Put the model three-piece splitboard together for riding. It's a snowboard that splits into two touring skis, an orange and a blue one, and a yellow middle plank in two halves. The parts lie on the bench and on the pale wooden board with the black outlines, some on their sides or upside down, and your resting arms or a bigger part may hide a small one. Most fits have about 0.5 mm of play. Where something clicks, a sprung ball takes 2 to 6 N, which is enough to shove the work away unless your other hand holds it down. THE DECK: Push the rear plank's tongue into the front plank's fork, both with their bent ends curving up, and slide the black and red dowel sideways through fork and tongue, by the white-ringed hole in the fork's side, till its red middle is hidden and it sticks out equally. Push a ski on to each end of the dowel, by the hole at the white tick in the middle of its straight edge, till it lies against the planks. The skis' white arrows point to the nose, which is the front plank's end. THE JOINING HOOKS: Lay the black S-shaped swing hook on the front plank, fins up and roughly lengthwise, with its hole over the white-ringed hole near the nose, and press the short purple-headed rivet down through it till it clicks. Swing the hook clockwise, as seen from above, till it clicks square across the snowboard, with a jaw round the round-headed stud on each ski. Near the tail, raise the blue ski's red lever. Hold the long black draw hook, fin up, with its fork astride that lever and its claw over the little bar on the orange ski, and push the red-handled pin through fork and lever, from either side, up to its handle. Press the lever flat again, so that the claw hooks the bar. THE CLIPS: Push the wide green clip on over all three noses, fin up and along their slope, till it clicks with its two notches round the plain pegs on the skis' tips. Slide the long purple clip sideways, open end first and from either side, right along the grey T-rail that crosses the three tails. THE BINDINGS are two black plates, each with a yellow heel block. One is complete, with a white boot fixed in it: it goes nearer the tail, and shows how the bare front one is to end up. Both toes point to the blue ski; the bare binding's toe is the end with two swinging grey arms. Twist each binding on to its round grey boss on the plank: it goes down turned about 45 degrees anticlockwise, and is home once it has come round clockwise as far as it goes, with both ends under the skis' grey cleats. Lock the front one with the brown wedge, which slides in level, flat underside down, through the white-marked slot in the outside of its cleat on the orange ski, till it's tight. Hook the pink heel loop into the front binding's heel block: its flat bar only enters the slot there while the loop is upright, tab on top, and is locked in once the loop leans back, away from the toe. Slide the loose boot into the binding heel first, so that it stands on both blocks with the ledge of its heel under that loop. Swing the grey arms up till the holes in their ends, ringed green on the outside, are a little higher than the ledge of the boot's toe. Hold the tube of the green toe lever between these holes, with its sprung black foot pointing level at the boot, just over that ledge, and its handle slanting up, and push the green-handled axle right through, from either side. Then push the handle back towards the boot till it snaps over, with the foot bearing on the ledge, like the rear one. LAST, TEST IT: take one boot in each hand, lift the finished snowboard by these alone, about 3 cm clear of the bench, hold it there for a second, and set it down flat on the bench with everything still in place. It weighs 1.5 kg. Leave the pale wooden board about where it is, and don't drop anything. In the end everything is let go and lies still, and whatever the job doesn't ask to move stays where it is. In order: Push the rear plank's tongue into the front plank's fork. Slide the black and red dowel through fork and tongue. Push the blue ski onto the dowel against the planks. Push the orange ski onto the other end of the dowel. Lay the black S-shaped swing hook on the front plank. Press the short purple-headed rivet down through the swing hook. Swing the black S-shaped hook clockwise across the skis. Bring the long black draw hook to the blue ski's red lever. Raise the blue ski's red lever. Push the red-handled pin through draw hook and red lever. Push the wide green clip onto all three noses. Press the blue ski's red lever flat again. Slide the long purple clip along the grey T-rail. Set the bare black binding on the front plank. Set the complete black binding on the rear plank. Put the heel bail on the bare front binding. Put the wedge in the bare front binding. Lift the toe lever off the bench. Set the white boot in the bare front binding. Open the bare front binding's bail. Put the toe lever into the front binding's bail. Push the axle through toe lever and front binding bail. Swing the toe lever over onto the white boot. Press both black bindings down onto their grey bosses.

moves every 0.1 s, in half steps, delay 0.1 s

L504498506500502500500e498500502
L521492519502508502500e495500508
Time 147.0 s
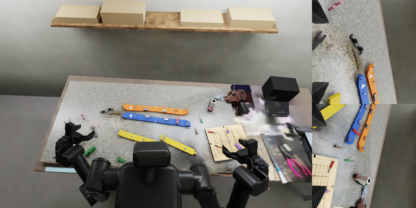C558 R607763352474558577595500532103e586773252 L385797389532559574591500460104e419790287

L545480539504516504500e489498519
L568470555506524504500e482496529
L587464566508532505500e477494540
L605460571511538509500e473492546
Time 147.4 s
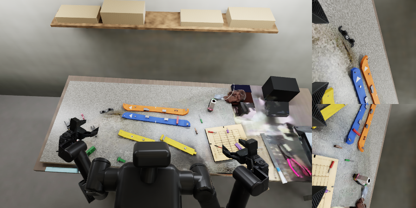C558 R607763352474558577595500532103e586773252 L396794397541557571586504448104e417790291

L625458569511542511500e469488550
L639460562509546513500e466484557
L646466550507550518500e462478561
L649474534506550522500e460474561
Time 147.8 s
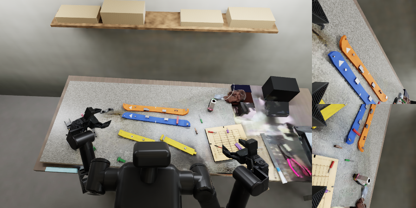C558 R607763352474558577595500532103e586773252 L421786410556557560565514426104e411787300

L648488518504552524500e460470559
L640504500500552524500e460466557
L625522485498548526500e460462555
L606538470496546528500e461462549
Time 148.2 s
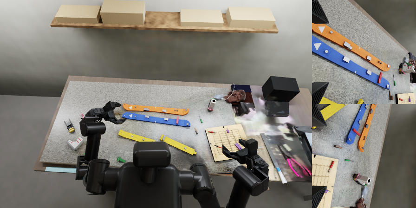C558 R607763352474558577595500532103e586773252 L454787411564568536528523407104e402780313

L585554458494544530500e461460543
L563566449492540531500e461458539
L540574445490536531500e462458533
L518578443488532531500e466458528
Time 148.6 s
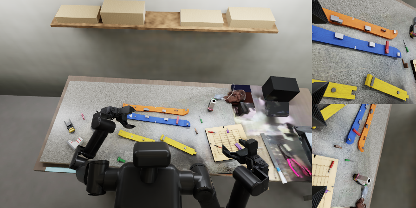C558 R607763352474558577595500532103e586773252 L467798402558580516499520402104e396774320

L498578444486526529500e468460524
L484574447488522527500e469462518
L475566452490518523500e473466512
L469556456489514521500e477472510
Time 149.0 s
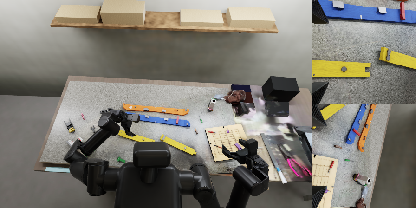C558 R607763352474558577595500532103e586773252 L468813390543590498478509403104e390766324

L469546464489510517500e482476507
L476534474493508513500e486482505
L483520487497504508500e492488503
L492506497e496494500
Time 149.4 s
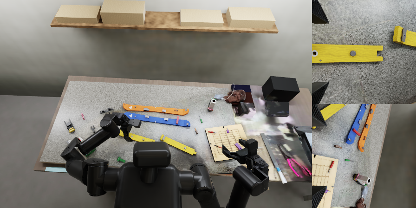C558 R607763352474558577595500532103e586773252 L463822383533594490471500404104e387762325

hold
hold
hold
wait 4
R490506503498484496500 L502508498500500500477
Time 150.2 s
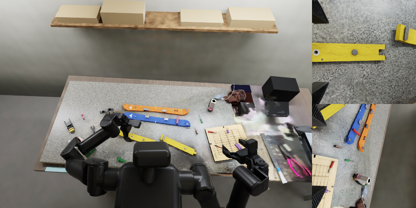C558 R607763352474558577595500532103e586772252 L462822383532594490471500404104e386762325

R478512504496468494500 L504514498500500500477
R476518504491462493500 L508520497500500500461
R476520506491462493500e543454481 L512522497500500500471
R476518506491462493500e547446481 L514526497500500498481
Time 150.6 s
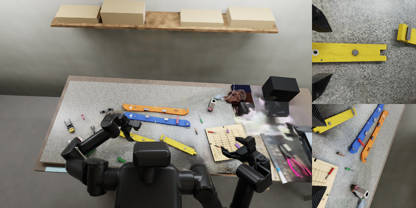C558 R602765353461561568585497552103e591769252 L462825384532594490471500404073e387762325

R480522499491462491500 L514528495500500498492
R476522502491462493500 L512528493
R476520504491462493500 L514528493
R476520504491460493500e553440506 L512520495
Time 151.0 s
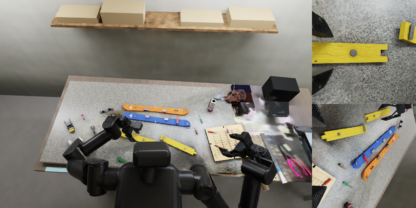C558 R597769354447568550565495576103e601759252 L464830383532594491471500404060e388764325

R476520504493460492500e555432508 L510514495
R480526501489462491500 L506506500500500500460
R478524504491464493500 L504502498500500500460
R476520504491462493500 L504500498500500500460
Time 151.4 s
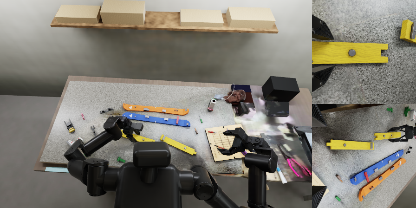C558 R593772355440573533544495590103e609750255 L465832383532594490471500404048e389765324

R476518504491462493500e545440537 L504500500500502498460
R486510503496476496500e533444520 L504500500500502498460
R490516499494478494500 L502500500500500500460
R484518501493470492500
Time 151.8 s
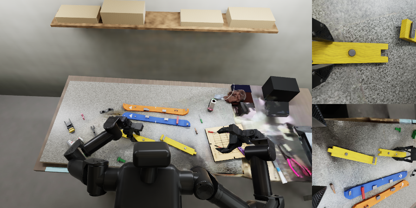C558 R589775356437576517523497597103e616741262 L465832383532594490471500404044e389765324

R484512503496476494500
R486512503496476496500e521458535
R482516503494468494500e525446548
R488516501494478494500
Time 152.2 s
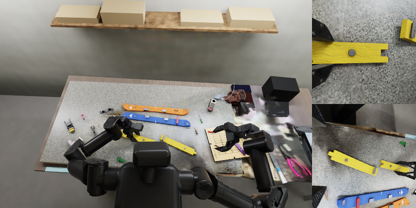C558 R585777357439579500500500600103e621733270 L465832383532594490471500404044e389765324

R488516501498478494500
R482518501502468494500
R486514503502476494500
R486512503502478496500
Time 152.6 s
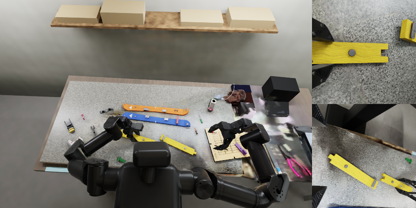C558 R582780357443582491484501599103e623727277 L465832383532594490471500404044e389765324

R482516505506470494500
R488512505504478496500
R488514503504478494500
R484518505504470494500
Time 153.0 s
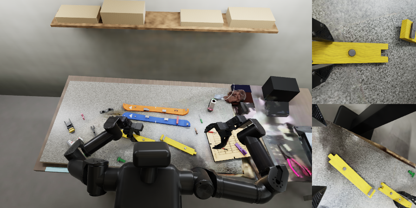C558 R579783358449584483466498594103e624722285 L465832383532594490471500404044e389765324

R486514503502476496500
R488514501502476494500
R484518503506468494500
R488514503504476496500
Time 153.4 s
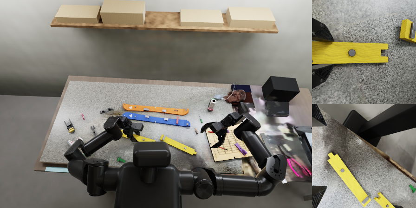C558 R576785359455586477450497586103e624717293 L465832383532594490471500404044e389765324

R488516501502478494500
R484520503504470494500
R486514501504476494500
R488516501502478494500
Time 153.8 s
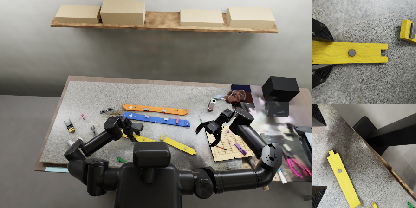C558 R573788359463589472434496575103e623712302 L465832383532594490471500404044e389765324

R482518503504470494500
R488516503504476496500
R488516503504476496500e488498535
R484518505506470494500
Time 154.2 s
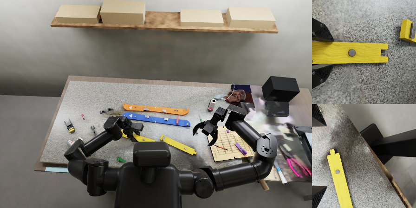C558 R571791360472591469422497563103e620709310 L465832383532594490471500404044e389765324

R484512503504476496500
R486514503502476496500
R484518505504470494500
R484514505504476494500
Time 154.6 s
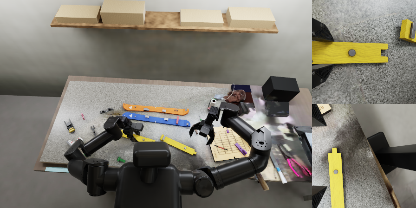C558 R567794361483593467410499544103e617707318 L465832383532594490471500404044e389765324

R484514505504476496500
R482518505506470496500
R484514503504476496500
R484514503504476498500
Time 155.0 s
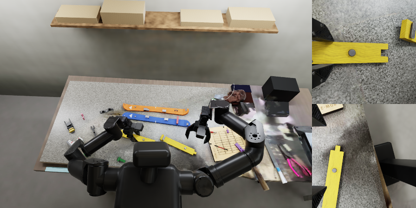C558 R565797362491594468404501529103e613706325 L465832383532594490471500404044e389765324

R482518505506470498500
R482512503504476500500
R482514503504476502500
R482518507506470504500
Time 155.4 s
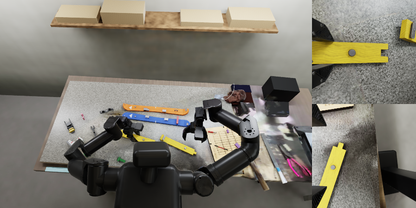C558 R562800363498596471401501512103e609706330 L465832383532594490471500404044e389765324

R484514503504476504500
R484514503504478504500
R480518505506470504500
R482514503504476504500
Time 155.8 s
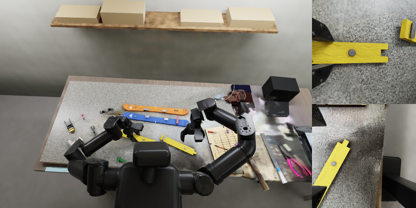C558 R559803364501597475400499492103e606707334 L465832383532594490471500404044e389765324

R482514503504476504500
R482520507506470504500
R480514503504476504500
R480514503504478504500
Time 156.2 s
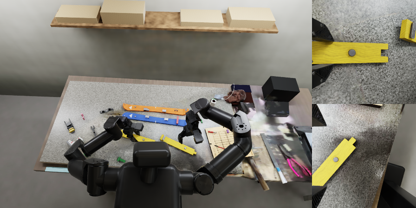C558 R555807365503598479404497472103e603709339 L465832383532594490471500404044e389765324

R480518505506470506500
R480516499504476506500
R480514499504476504500
R480518501506470504500
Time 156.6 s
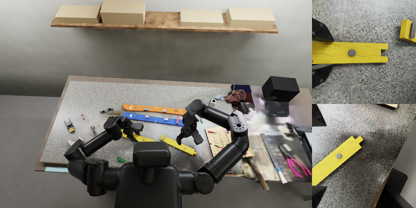C558 R553810366504599484410496457103e601712341 L465832383532594490471500404044e389765324

R480514499504476504500
R480516499502476504500
R480518503504472506500
R480516499504476506500
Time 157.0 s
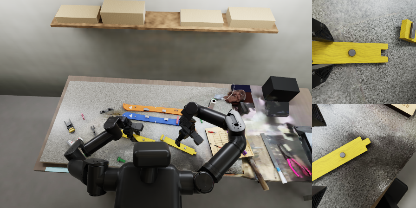C558 R550813367504599489419497441103e599715343 L465832383532594490471500404044e389765324

R482514499504478504500
R482512499504478504500e489500509
R482512499502480504500e489494509
R488510503504482502500
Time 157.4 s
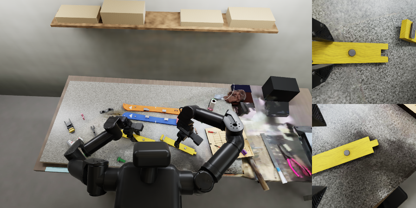C558 R546816368503600492430497429103e597717344 L465832383532594490471500404044e389765324

R490510501504484502500
R488508497502484502500
R490508497502486502500
R490508499502488502500e492488507
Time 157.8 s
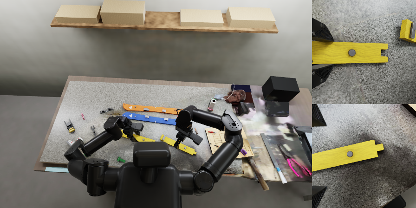C558 R545818369503600496438498421103e596717345 L465832383532594490471500404044e389765324

R492508499500490502500e492482507
R494504502502490500500
R496504502502492500500
R494504500502492502500
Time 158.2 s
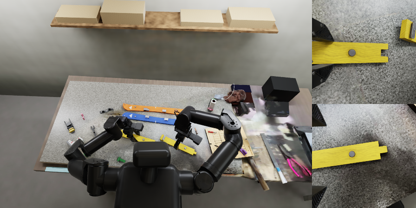C558 R543820369502600497444499417103e595716346 L465832383532594490471500404044e389765324

R494504498502492502500
R494504498500494502500e494484504
R496504498500494500500e492480505
R500502504502494500500
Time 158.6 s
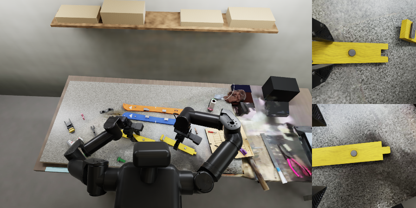C558 R542821369501600498448499415103e595715346 L465832383532594490471500404044e389765324

R496502500502494500500
R496504500502494500500
R494504500
R494504498500496502500e496488502
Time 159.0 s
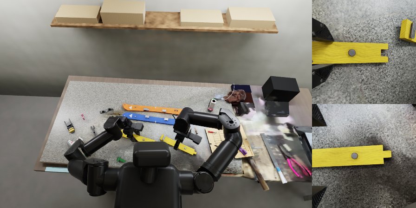C558 R542821369501600499451500413103e594714346 L465832383532594490471500404044e389765324

R494504498500494502500e496486502
R500502502502492500500
R496504500502494500500
R496504498500494502500
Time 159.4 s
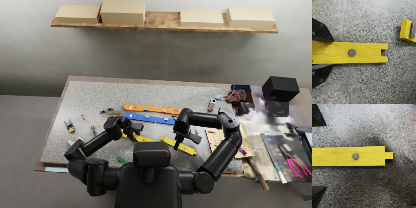C558 R541822369501600500455500411103e594713347 L465832383532594490471500404044e389765324

R498502500
R498502498
hold
hold
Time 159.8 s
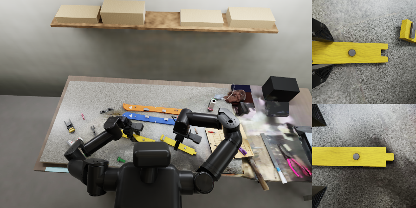C558 R541822369500600500457500410103e594713347 L465832383532594490471500404044e389765324

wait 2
R500508500500502500477
R502516500500502498477
R502512500500500498481
R502512498498500500473
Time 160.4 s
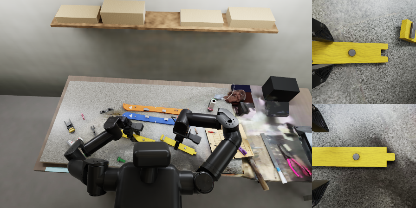C558 R541824370500600500456500410085e593714347 L465832383532594490471500404044e389765324

R504514500500500500480
R506518498500502498486
R504512498500502498495
R502510498
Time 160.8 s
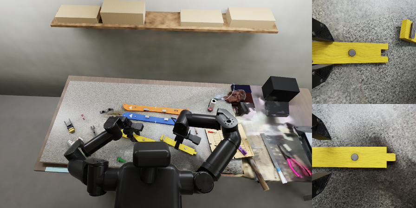C558 R541826370501600500456501410063e593715347 L465832383532594490471500404044e389765324

R502512498
R502514498
R502512498
R502510500
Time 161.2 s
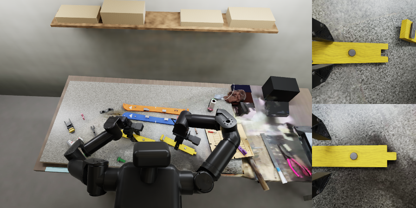C558 R541828369501600500456500410063e592716348 L465832383532594490471500404044e389765324

R502508500
R502508500
R502508498
R502508498
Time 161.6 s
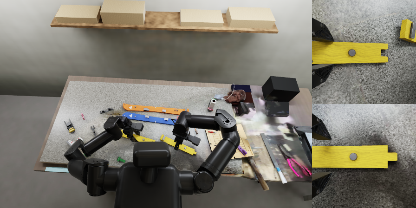C558 R541830370501600500456501410063e592717348 L465832383532594490471500404044e389765324

R502506500
R502506500
R502506498
R502508498
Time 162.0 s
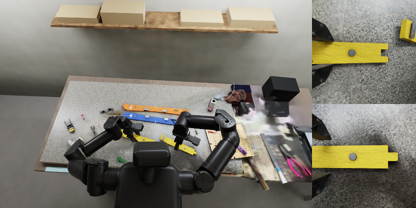C558 R541831370501600500456501410063e592718348 L465832383532594490471500404044e389765324

R502508500
R500506498e494494504
R500506498e496494502
R504502500
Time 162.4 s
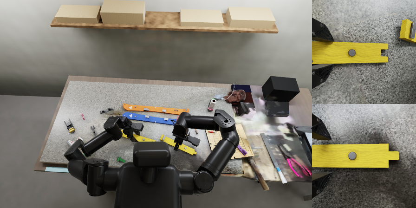C558 R541832369501600500456500410063e592718348 L465832383532594490471500404044e389765324

R504504502
R502504502
R502506500
R502504498
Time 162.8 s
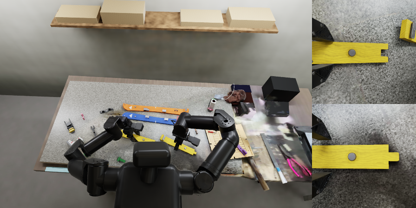C558 R541833370501600500456501410063e591718348 L465832383532594490471500404044e389765324

R502502498498500500460
R502502500498500500460
R502502500500500500460
R502502500500500500460
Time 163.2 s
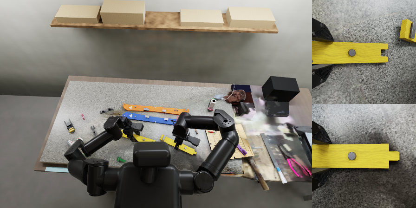C558 R541833369500600499456500410044e591718348 L465832383532594490471500404044e389765324

R502502500500500500460
R502500500500500500460
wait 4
R502494500 L500498502
R502488500 L500494504
R500486500500516500490 L499494510500496500490
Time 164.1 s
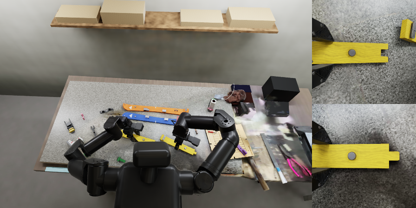C558 R541833369500600499456500410044e592718348 L465832383532594490471500404044e389765325

R498486502500532500490 L497496516500492500490
R499488508502538500490 L495496520502490500490
R501490508502538500490 L496496522502492500490
R500492506500538500490 L495498520500492500490
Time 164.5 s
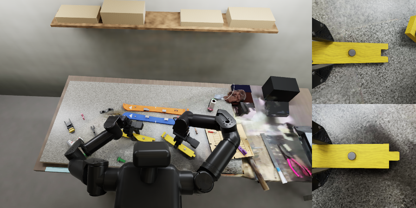C558 R541830369500600499438500422044e593717347 L465831385532594491475500403044e390766325

R502492506500538500490 L498498522500490500490
R505492508500538500490 L498496522502492500490
R505492508500538500490 L498496522502492500490
R503492508502538500490 L496496522502490500490
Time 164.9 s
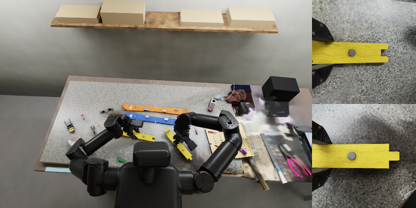C558 R541828370500600499417499444044e596718345 L465831388533594493481499402044e391766326

R501492508502536500490 L498496522502492500490
R500492504500536500490 L498496522502492500490
R500492506500538500490 L498496522502490500490
R500494504500538500490 L496496522502490500490
